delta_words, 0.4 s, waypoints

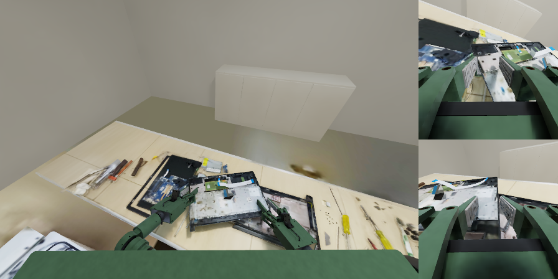R 244 654 296, -27 37 89, 96 15 23, 44. L -96 645 354, 38 55 75, 92 -26 -28, 44. Base. Camera 724, -1 66 75, 100 1 0

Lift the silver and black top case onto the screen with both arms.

R left 88 away 66 ccw 12 close 2 L left 92 down 1 near 13 ccw 14 tipleft 1 close 2 B500500501
